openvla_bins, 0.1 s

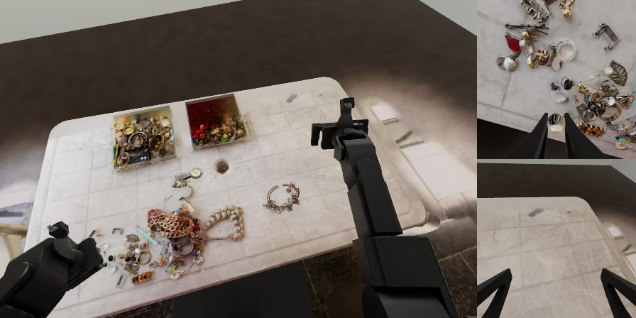R 282 -102 639, 7 -50 86, 99 -6 -11, 99. L -351 267 523, 0 50 87, 78 -54 31, 17. Base. Camera 650, 1 -50 -87

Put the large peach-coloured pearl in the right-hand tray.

128 128 128 128 128 128 253 127 128 127 127 125 129 30 128 128 128
